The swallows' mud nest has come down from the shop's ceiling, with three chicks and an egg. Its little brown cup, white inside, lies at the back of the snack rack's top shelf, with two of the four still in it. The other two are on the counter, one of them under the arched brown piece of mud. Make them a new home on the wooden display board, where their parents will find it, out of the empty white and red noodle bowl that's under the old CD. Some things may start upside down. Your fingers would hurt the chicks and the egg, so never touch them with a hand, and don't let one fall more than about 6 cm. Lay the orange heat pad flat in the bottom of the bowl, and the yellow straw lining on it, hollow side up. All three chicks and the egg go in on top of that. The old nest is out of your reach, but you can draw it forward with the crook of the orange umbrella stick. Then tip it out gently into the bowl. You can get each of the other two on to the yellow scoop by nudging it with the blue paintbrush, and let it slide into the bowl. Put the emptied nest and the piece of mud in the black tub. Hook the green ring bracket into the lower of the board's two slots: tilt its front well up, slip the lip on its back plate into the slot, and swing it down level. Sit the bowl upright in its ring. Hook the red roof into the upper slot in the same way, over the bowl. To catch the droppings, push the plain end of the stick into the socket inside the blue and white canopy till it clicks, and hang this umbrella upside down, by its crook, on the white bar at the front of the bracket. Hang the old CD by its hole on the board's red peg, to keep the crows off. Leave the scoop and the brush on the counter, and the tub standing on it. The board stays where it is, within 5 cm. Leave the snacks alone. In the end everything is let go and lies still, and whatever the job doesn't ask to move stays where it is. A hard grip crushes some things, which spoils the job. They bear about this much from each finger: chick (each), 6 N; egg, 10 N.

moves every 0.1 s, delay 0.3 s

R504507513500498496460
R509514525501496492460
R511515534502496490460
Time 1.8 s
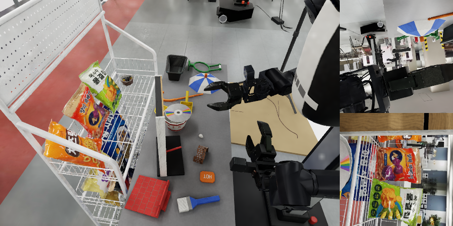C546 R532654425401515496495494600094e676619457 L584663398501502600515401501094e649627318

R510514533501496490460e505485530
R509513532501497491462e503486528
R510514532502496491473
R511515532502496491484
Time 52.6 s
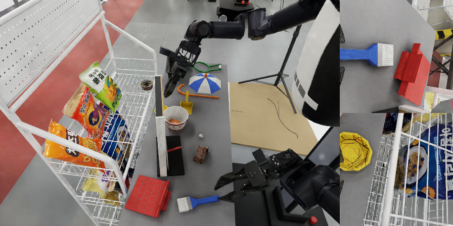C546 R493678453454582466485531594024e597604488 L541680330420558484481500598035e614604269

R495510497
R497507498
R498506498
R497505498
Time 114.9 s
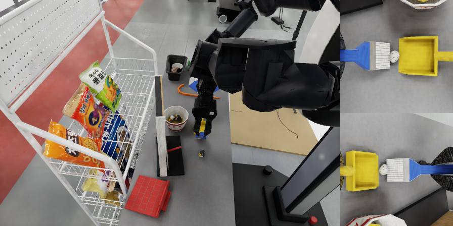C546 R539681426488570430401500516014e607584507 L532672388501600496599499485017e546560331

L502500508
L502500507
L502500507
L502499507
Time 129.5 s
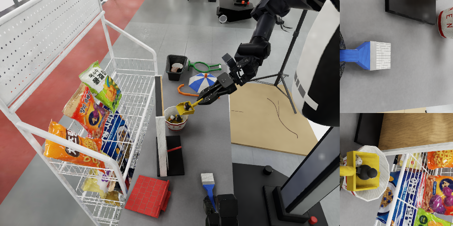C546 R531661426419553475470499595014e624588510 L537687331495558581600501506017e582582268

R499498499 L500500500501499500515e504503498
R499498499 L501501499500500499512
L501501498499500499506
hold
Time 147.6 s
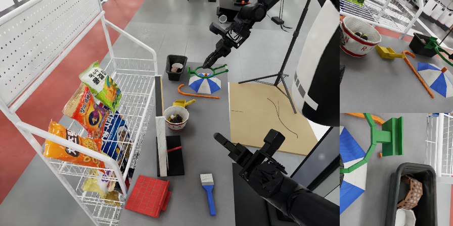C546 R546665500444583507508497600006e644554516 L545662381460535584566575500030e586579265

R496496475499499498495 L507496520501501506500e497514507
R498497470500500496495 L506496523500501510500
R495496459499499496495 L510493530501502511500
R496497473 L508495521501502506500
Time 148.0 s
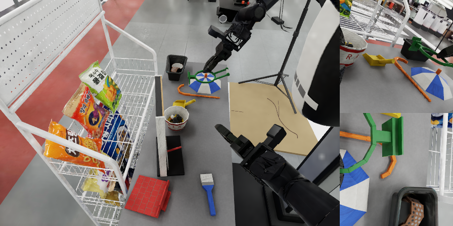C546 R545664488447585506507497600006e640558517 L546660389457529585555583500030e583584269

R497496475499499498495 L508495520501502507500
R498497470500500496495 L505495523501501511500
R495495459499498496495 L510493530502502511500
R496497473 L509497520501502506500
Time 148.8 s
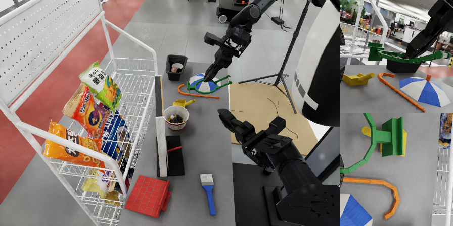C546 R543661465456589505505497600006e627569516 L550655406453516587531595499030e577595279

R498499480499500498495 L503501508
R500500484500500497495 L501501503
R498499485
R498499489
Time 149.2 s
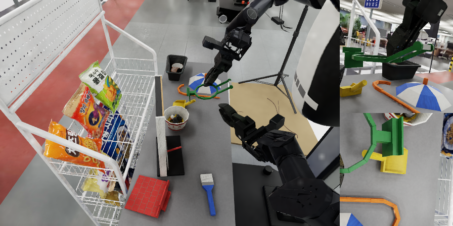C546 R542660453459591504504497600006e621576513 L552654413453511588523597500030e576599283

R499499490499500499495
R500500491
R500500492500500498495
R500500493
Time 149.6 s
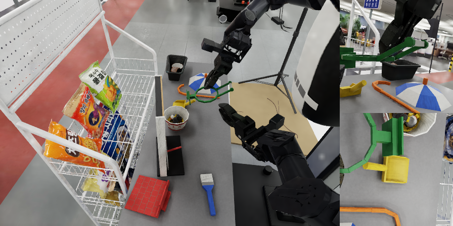C546 R541659448460592504504497600006e617579512 L552654413453511588523597500030e576599284

R499500492
R501501495
R501501497
hold
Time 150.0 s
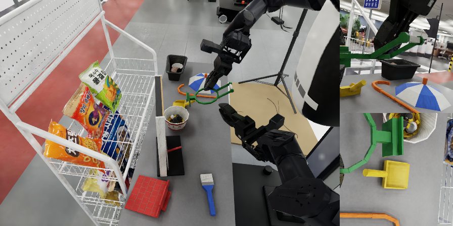C546 R541659446461592504504497600006e615581511 L552654413453511588523597500030e576599284

hold
R501501500
R501502500
R501501500
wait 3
L496501507
L492503514500500501500
L493501511
L494501509
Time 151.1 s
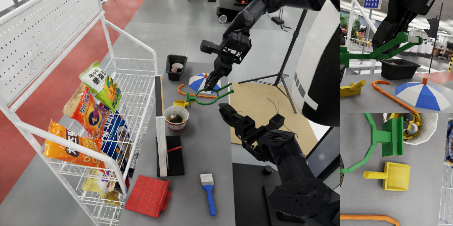C546 R541659445462592504504497600006e614581510 L551654414453511588523597500030e576599285

L493502509
L493501511501500501500
L495501508
L497500506
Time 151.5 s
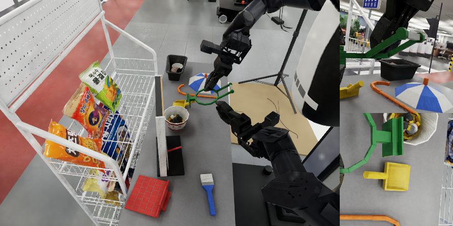C546 R541659445462592504504497600006e614581510 L549655418453511588522598500030e574601288

L497500506
L496501506
L496501506
L497500506
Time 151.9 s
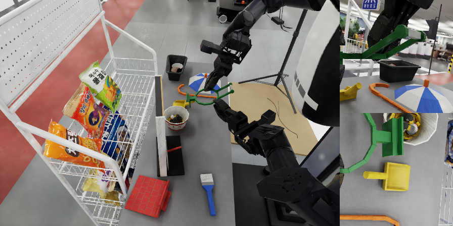C546 R541659445462592504504497600006e614581510 L547655421453509588521598501030e573602291

L498500503500500500470
L499500501500500500470
L499500499500500500479
L500500500500500500494
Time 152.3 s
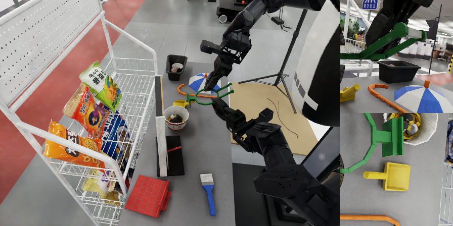C546 R541659445462592504504497600006e614581510 L546655424454509588521598501023e572603293

L500500500500500500494
L499499500500500500494
L499499500
L500500500
L500500500
L499500500
R500500500500500500514 L499500500
R500500500500500500513 L500500500
R500500500500500500511
R500500500500500500505
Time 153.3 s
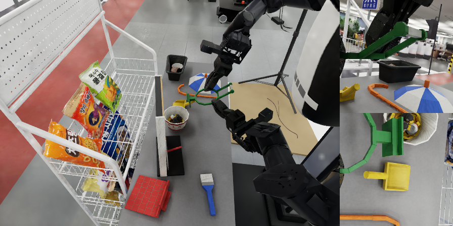C546 R541659445462592504504497600007e614581510 L546655423454510588522598501008e572603293

hold
hold
hold
hold
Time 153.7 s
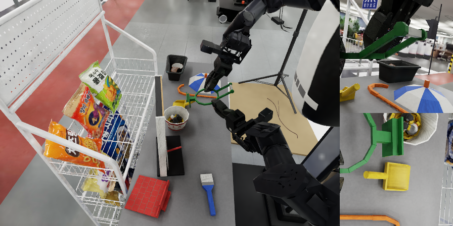C546 R541659445462592504504497600017e614580511 L546655423454510588521598500008e572603293

R503489500
R505478500
R501468501499496504500
R499464500497492507500
R496475500497489509500 L494491489500500495494
R493487499496487510500 L488482479500499490494
R496497501498492506500 L485482481500498493494
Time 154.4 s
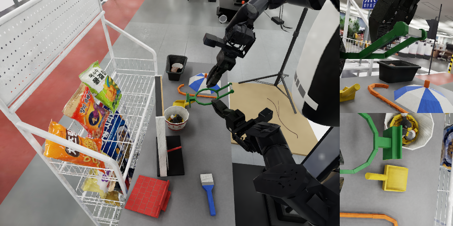C546 R543649445458591499499500600017e618576513 L546655423454510588521598500008e572602291

R496499501499494505500 L486480483501498493494
R495500496497491507500 L488479479500499489494
R495500499497491507500 L482476474500498489494
R496502498497491506500 L481474475501498490494
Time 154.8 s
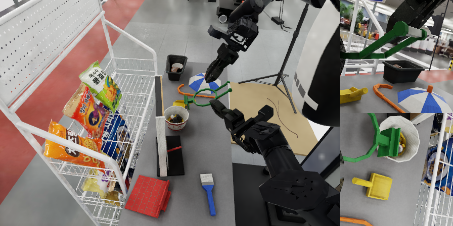C546 R540645443449585489484504599017e624569515 L543650417455516588534594501008e573595284

R494503495497491507500 L483474475501498489493
R495504495497491506500 L482475475500498490493
R496505493497491506500 L482475475500498490493
R493505494497491507500 L482474474501498489493e520479478
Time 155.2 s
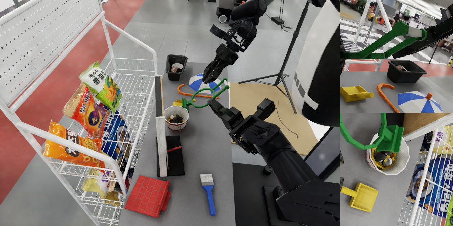C546 R537645442442578477470506595017e628566516 L537642407457524587550586502008e577586274

R495506493497492506500 L483474475501498490493e520482481
R494507494497492506500 L483475475500498490493
R494507491497491506500 L484475475500498489493
R494508492497492506500 L482473475501498490493
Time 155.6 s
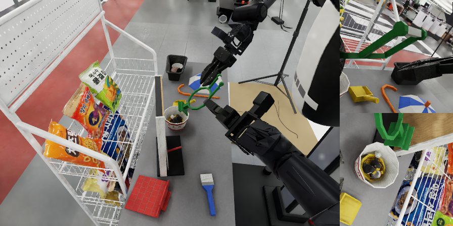C546 R535646438439571465456507590017e630566516 L532633397459530586564577503008e584577266

R493508490497491507500 L483474475501498490493
R493509490497491507500 L482475474500498489493
R493509490497492506500 L482475475500498490493
R493508490497491506500 L482474475501498490493
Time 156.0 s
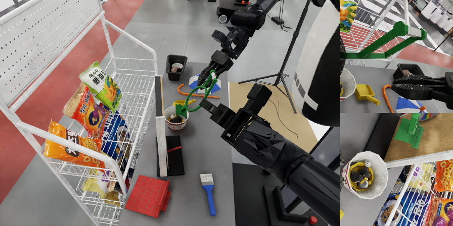C546 R532648433438563453443505582017e630568516 L527624388464537586576565504008e590570261

R493508490497491506500 L484476476501498490493
R494508493497493505500 L484478478500498492493
R496506495498495503500 L488483484500498495493
R497505497499497503500 L490486487500499496493
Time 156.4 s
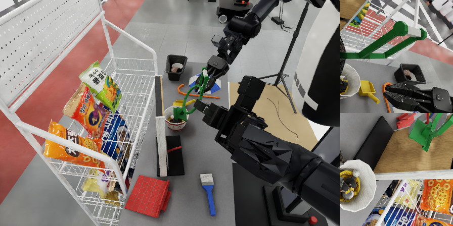C546 R529650428439554442432503573017e628573515 L522616378470542585586551506008e595565258

R497503496499498503500 L493489489500499496493
R499504497499498501500 L492489490500499497493
R498503498499498501500 L495491492501499497493
R498502498500498501500 L494493493501499497493
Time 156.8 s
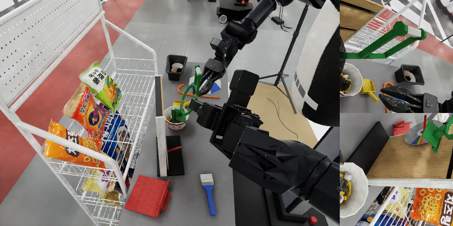C546 R527651426440550437428501570017e627576514 L518611373472545585590544507008e597563257

R499502498500498501500 L495494493
R499502498 L495493494500499498493
R498502499499499502500 L496493494
R498501498 L496494495500500499493
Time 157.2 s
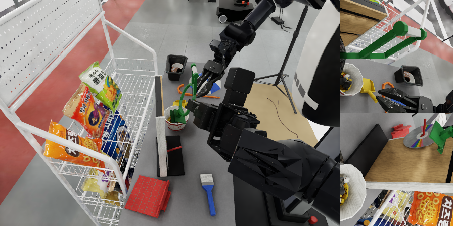C546 R527652425442549435426501567017e626578514 L517609370473545585591540507008e597562257

R500503500 L498496497
L499497499
L500498500
hold
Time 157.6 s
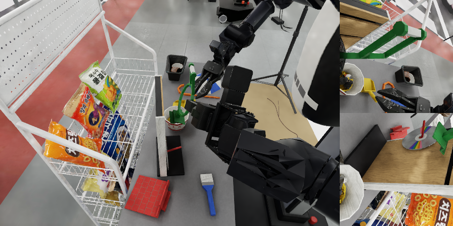C546 R526652425441547434425500566017e625579513 L516607368474546585592538507008e598562257

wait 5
L497498499
L494497499
L492497499
L493497500
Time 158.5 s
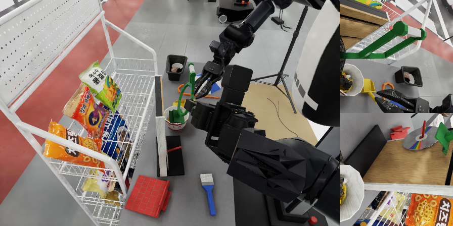C546 R527653425441547434425500566017e625579513 L516607368474546585592538507008e597562257

L493497500500499500493
L492497500
L493497500
L493498500
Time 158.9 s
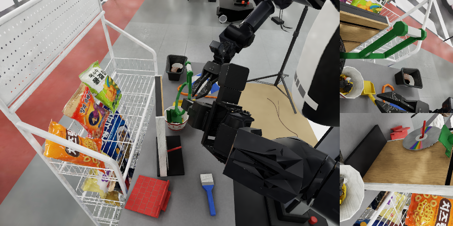C546 R527653425441547434425500566017e625579513 L513605367474546585592538508008e596562257

L493500500
L494500501500500501493
L496499501500500502493
L500500501500500506493
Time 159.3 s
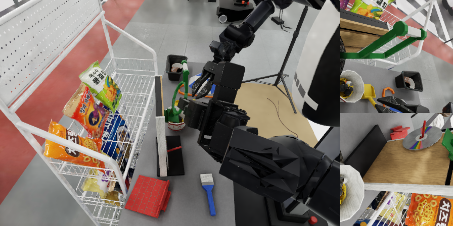C546 R527653425441547434425500566017e625579513 L510605367473546585592538508008e595562258

L503502501500500509493
L506506500499500508493
L506506500499500507493
L506506500500500507493
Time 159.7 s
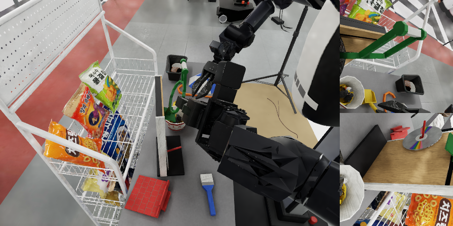C546 R527653425441547434425500566017e625579513 L510604368470544585589545508008e596562257

L505506500500500507493
L505506500499499507493
L505506500499499507493
L505506499500500507494
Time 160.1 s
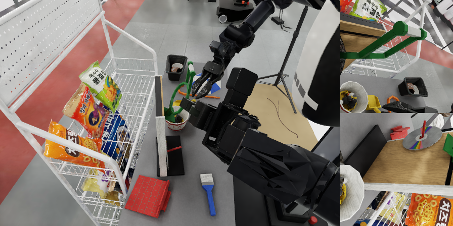C546 R527653425441547434425500566017e625579513 L512606368466541584583555507008e599562256

L503504499500500504494
L501502499
hold
hold
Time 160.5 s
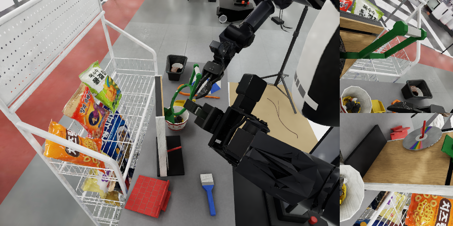C546 R527653425441547434425500566017e625579513 L514607368462539584578562507008e601562256

hold
L502505500500500505493
L505509501500500510493
L508512500499499513493
L509514500499499515493
L509515500499500516493
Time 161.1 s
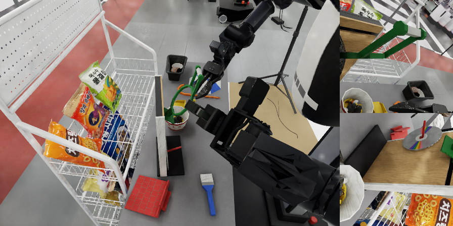C546 R527653425441547434425500566017e625579513 L515609368459536584573568507008e602562256

L508516500499500516493
L507517500499500516493
L507518500499499516493
L506519500498499516494
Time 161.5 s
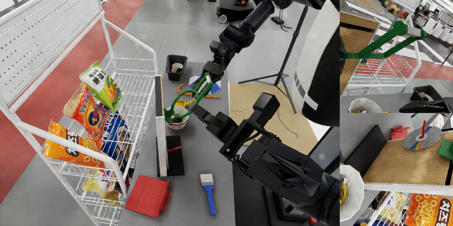C546 R527653425441547434425500566017e625579513 L518614369451527583555583505008e604564255

L506519501498500516493
L506520501499501516493
L505520501499501515493
L504515502499500508493
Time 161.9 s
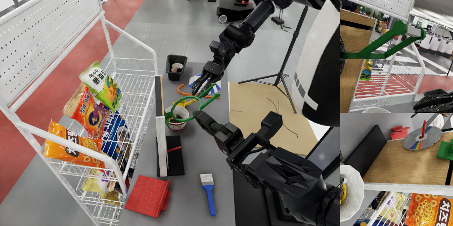C546 R527653425441547434425500566017e625579513 L520620368445516582532595504008e602566256

L503513502499500506493
L502511501499500508493
L502513501499500508493
L502512501499500506493
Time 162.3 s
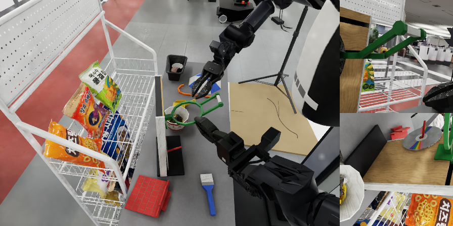C546 R527653425441547434425500566017e625579513 L521625368443507582516599502008e599570257

L502509500
L501508500500500503493
L501508501500500505493
L501510501499500506493
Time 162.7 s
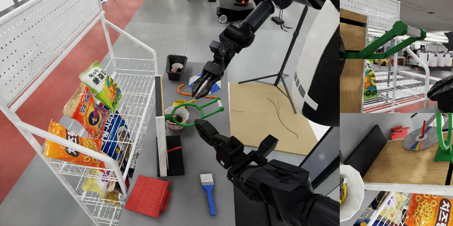C546 R527653425441547434425500566017e625579513 L522628369443503582507600501008e597572258

L501508500499500504493
L500506500
L500504500
L500503500500500500523
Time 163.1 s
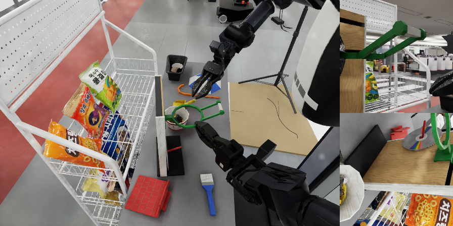C546 R527653425441547434425500566017e625579513 L522630369443499582499600501008e595574259

L500503501500500500523
L500503501499500499520
L501502501500500499509
hold
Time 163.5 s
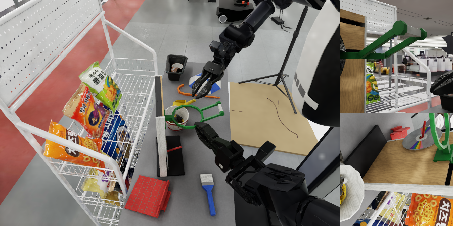C546 R527653425441547434425500566017e625579513 L522631368443498582498600501021e595575260

hold
hold
hold
hold
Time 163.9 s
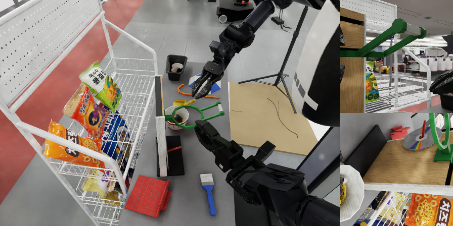C546 R527653425441547434425500566017e625579513 L522631369443499582499600501029e596574259

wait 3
R496506494503500501500 L507500489
R492512487505500503500 L515500478
R491514481505500504500 L518501470
R491515484505500504500 L518501473
R492513487504500503500 L515501477
R493510490504500502500 L512500482
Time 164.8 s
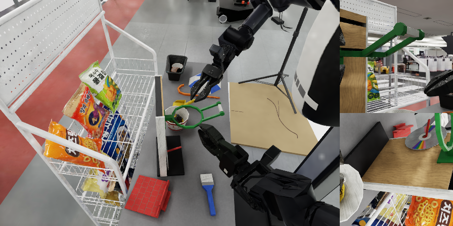C546 R524656420439548437426493567017e622583511 L527631362443499582499600501029e599572258

R496506494 L507500488
R497504495502500501500 L506500490
R496506496502501502500 L507499490
R497505495 L506500490
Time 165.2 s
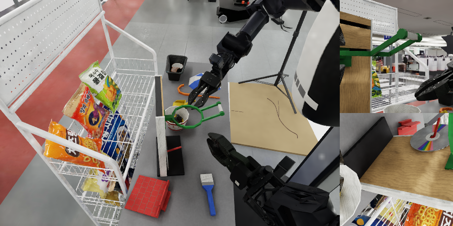C546 R522660416438549439426488566017e619588509 L531632355443499582499600501029e605568255

R498505496501500500500 L504500492
R498504497502500501500 L504500493
R498503497 L504500492
R498504497502500501500 L505500492
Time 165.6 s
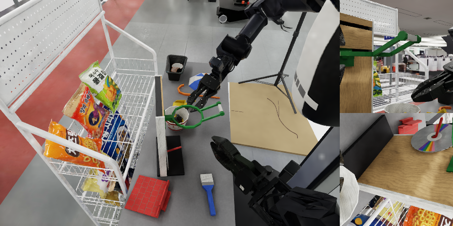C546 R520662414437549440426485566017e617590507 L534631352443499582499600501029e608567255

R498503498 L503500493
R499501499 L501500496
hold
hold
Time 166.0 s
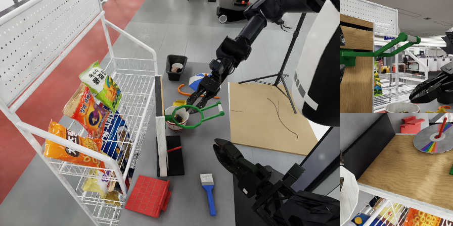C546 R520664412436549441427483566017e616591506 L535632350443499582500600501029e609566254

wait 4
R497509498
R495517496
R497513496
R498511497
R496511497
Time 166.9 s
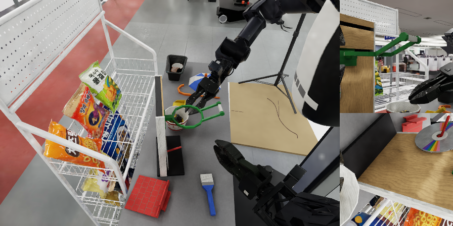C546 R518666412435549442427482566017e615593505 L535632349443499582499600501029e609565254

R497512495
R498511497
R499506497
R500505498
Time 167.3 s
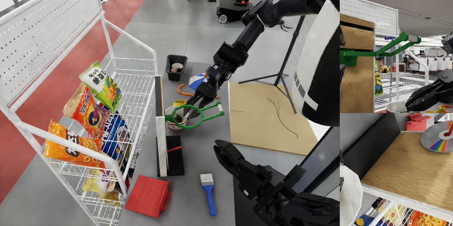C546 R517671411436550442427482566017e614596503 L535632349443499582499600501029e609565254

R499505497
R498507496
R498507496
R499506497
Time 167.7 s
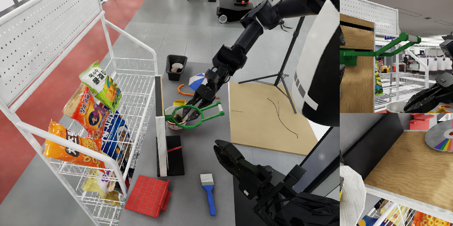C546 R516673410435550442427482566017e613598501 L535632349443499582499600501029e609565254

R500503498500500500482
R501501498499500500482
R501500498499500500488
R501501499500500499495
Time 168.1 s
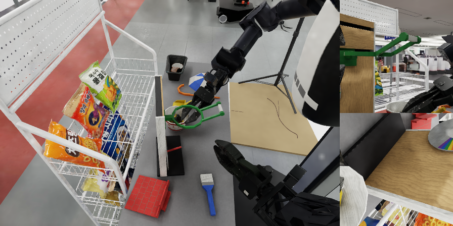C546 R515675410436550442427482566013e612599500 L535632349443499582499600501029e609565254

R501501499500500499495
R501501499500500500495
hold
hold
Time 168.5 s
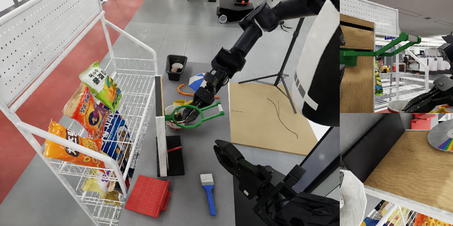C546 R515675409435549442427482566006e612599500 L535632349443499582499600501029e609565254

hold
hold
R502492500500500498495
R503483501500500496495
R502475502500500496495
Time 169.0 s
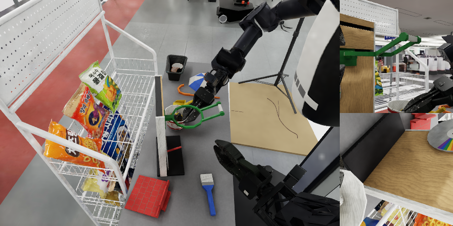C546 R515675409435549442427482566006e612599500 L535632349443499582499600501029e609565254

R498470502500500497495
R496479500
R495488500
R497495500
